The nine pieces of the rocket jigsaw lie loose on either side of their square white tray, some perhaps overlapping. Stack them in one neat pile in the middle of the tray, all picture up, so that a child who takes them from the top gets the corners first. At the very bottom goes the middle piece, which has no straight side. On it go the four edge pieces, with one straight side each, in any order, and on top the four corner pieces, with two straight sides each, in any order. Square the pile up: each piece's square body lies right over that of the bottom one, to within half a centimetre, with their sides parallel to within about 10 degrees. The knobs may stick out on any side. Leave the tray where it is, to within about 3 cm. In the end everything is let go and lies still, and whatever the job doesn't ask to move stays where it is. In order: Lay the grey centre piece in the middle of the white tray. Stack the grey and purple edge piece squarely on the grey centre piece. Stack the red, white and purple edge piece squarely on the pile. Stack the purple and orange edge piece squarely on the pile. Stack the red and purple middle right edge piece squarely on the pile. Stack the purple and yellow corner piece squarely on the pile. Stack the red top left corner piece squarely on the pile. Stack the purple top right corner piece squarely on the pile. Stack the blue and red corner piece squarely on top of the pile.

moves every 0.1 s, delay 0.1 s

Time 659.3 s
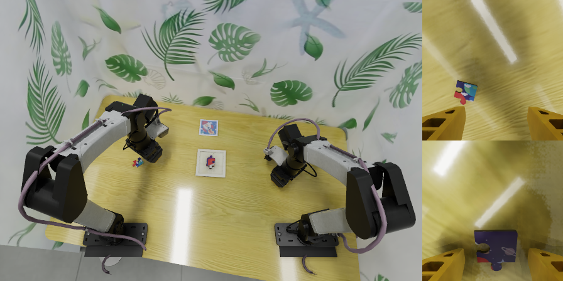C563 R568710320501600500579499562049 L445694337501600501579500439049

R500503498 L462525498499526501500
R500503498 L478519498499519501500
R500503498 L487516497499513501500
R500503498 L494511497498508500500
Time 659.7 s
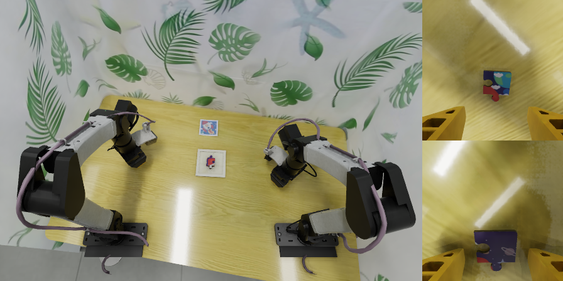C563 R568710320501600500579499562049 L433700338500600501564501423049

R500503498 L496509496498504500500
R500503498 L497508496
R500503498 L498507495
R500503498 L498507496
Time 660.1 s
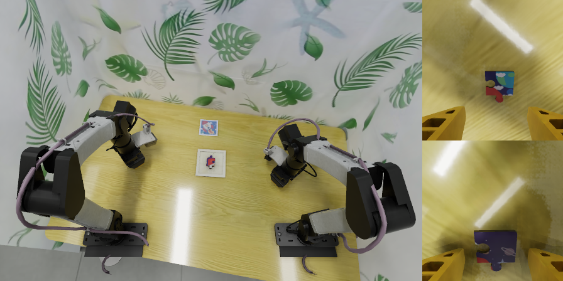C563 R568710320501600500579499562049 L432701338500600501560501420049

R500503498 L498506497
R500503498 L499505497
R500503498 L499504498
R500503498 L500502499
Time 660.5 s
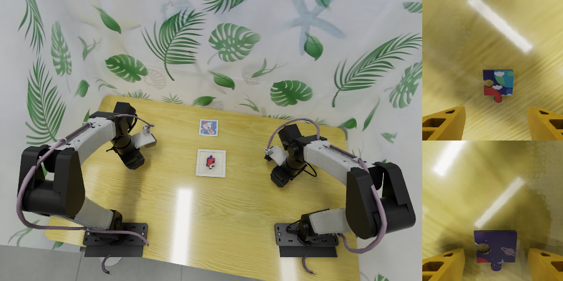C563 R568710320501600500579499562049 L432702337500600500560500420049

R500503498
R500503498
R500503498
R500503498
R500503498499499499475
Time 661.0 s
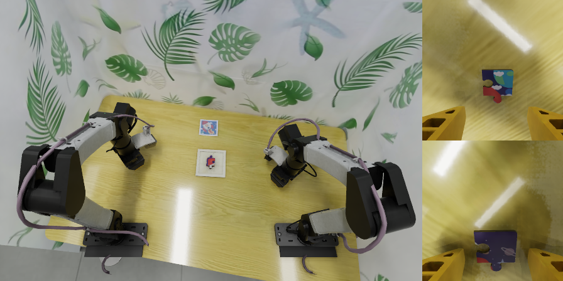C563 R568710320501600500579499562049 L432703337500600500560500420049

R500503498499499500475
R500503497498499500488
R500503496498499500495
R500503497498499499495
